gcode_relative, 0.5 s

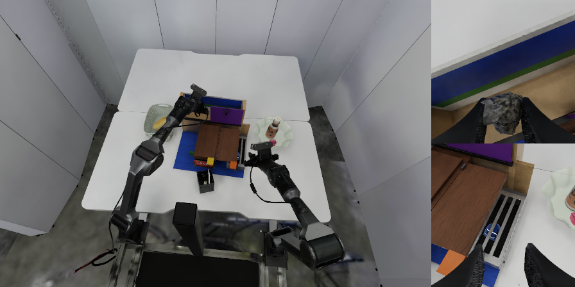R 318 -192 230, 72 25 -65, 33 -94 0, 32. L 570 88 222, 65 -13 -75, -38 -91 -17, 27. Camera -158 -44 1065, 52 3 -85, 9 -100 3

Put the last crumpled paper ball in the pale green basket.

T1 G91 G1 X0.0 Y0.0 Z0.0 A0.0 B0.0 C0.0 S32.2
T2 G91 G1 X-53.1 Y60.3 Z-13.4 A5.7 B10.0 C0.3 S0.0
